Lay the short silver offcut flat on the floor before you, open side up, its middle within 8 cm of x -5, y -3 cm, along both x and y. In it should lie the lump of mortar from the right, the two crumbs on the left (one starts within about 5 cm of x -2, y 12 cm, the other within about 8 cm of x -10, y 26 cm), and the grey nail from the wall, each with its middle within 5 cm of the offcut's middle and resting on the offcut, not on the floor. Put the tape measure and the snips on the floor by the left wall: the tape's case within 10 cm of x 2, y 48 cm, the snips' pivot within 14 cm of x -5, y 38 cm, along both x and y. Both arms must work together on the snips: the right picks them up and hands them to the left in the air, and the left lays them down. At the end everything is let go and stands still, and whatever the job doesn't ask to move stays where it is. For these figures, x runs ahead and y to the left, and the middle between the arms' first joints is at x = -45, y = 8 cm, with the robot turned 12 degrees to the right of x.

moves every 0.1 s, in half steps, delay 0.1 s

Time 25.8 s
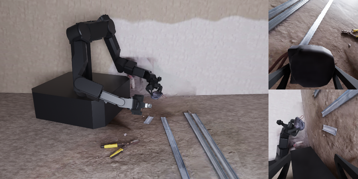C520 R515665629540544580487590457083e423616596 L546677704518562424416470455079e478629785

R479518484486498507500 L522516577520486508490
R479514484488498507495 L522514577518486508490
R477520483484498508495 L523520585523482511490
R479516484486498507500 L520518578520484508490
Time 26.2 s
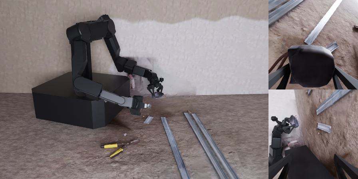C520 R513668628537553577485585449079e422615594 L549681716520574436423471442079e477628788

R477516485488498507500 L519520580521484510490
R477520485486498507500 L519526587524482513490
R477518483486498507500 L521520582521484510490
R477518483486498507495 L524520587522484509490
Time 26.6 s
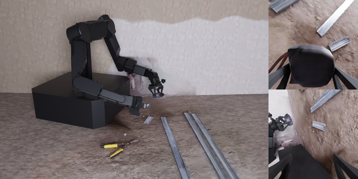C520 R511671628533560573483580442079e422614593 L551686727519583448432473432079e477627790

R477520483484498508495 L523524592525482510490
R477518485488498507500 L526518582522486507490
R478514487488496507500 L535508583522486507490
R477518483486498507500 L544504590524484508490
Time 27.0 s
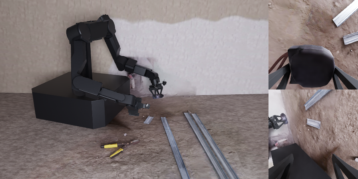C520 R509674628529567569482574436074e421613593 L552693739515591462441478422079e479626791

R479516482486498507500 L548498589524484506490
R480518482486498507494 L539506594524484506490
R479518482486498507494 L531514595524484508490
R480516482488498507500 L526516595525484510490
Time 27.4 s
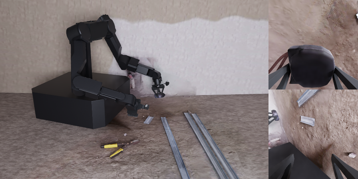C520 R506677628525573563480568429069e421612592 L557695751513596477450486415079e483624791

R480518482485498506500 L526518595525482510490
R480524480481498507500 L527520597527482509490
R481516483488498507500 L522514577520488508490
R480518482486498507495 L520524548515490505490
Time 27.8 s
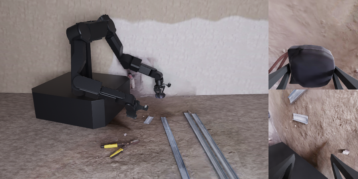C520 R504681628521579558479561424069e422612592 L560701764507599491460494409079e489621790

R477524479482498509495 L515540535515492505490
R476526481482496509494 L512544515508494505490
R478526480479496508500 L499552498
R480526482479496508495 L491546499
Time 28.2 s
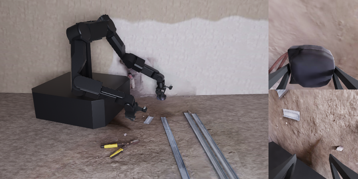C520 R500686626515587548478550416061e422612592 L563709766507600496463499407079e495619785

R482522485481496507500 L493532509
R484522487481496507500 L499516522
R485520488483496506500 L501506521
R487520488483496506495 L496504518503500501522
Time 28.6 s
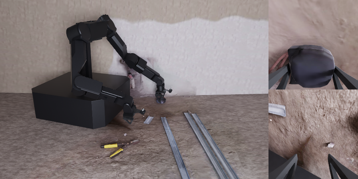C520 R495692625508593537478538410059e423612592 L563713766506600496463498407079e499618782

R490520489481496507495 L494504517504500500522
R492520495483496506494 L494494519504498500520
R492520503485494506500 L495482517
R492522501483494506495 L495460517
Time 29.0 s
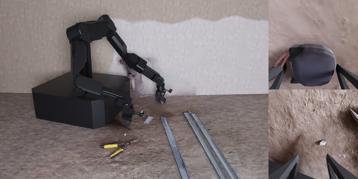C520 R492697623503597525479525405051e424613593 L562712765505600498462499407099e497619783

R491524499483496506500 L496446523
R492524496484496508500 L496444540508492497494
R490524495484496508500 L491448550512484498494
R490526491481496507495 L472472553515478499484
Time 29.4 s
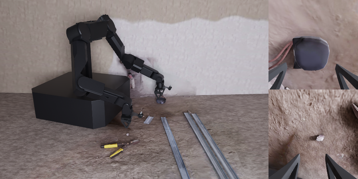C520 R490701624498599513482513402048e427615596 L560703767503600502468503405093e490622787

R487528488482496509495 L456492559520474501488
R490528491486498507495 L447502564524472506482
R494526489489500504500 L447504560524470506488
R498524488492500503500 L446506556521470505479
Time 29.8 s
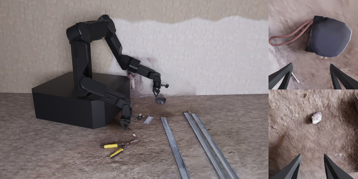C520 R487706624493600504485503401042e429616598 L551702778498598518489517402067e482624790

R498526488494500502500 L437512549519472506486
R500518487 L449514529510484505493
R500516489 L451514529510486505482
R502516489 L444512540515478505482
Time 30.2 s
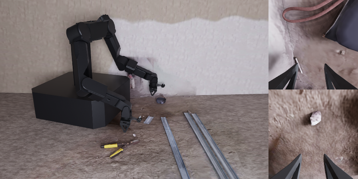C520 R487710623493600503485502401042e431618600 L542704785493596527503528404043e477627791

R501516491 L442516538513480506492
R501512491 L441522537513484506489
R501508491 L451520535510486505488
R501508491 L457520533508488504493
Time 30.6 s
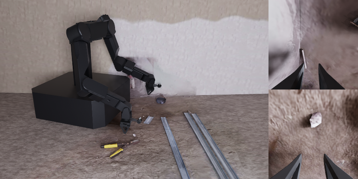C520 R486712623493600502485501401042e431618601 L534706791487593534514535408020e472628792

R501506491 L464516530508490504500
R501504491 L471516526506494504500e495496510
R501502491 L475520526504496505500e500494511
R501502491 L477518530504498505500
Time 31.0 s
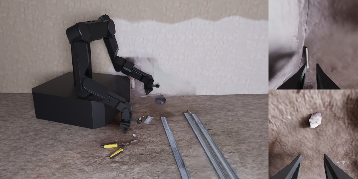C520 R486712623493600502485501401042e432618601 L531709793486593535519537409020e471629792

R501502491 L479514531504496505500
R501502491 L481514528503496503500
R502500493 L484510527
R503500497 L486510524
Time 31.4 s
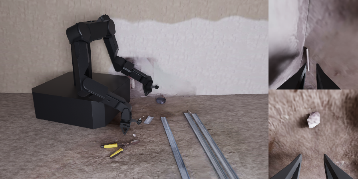C520 R486713622492600502484501401042e432618601 L529711795486592537519539410020e471629792

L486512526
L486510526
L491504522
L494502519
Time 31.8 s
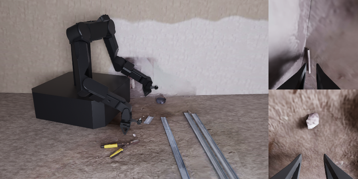C520 R486713622492600502484500401042e432618601 L528713796485592537519539410020e471629792

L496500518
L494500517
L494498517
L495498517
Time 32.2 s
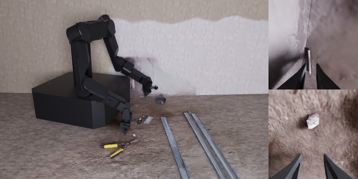C520 R487713622492600502484500401042e432618601 L528713796485592537519539410020e471629792

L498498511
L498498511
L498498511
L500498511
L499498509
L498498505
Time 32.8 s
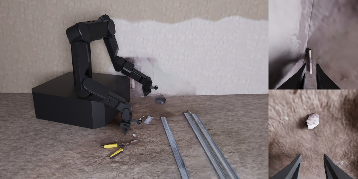C520 R487713622492600502484500401042e432618601 L528713798484591537519540410020e471628792

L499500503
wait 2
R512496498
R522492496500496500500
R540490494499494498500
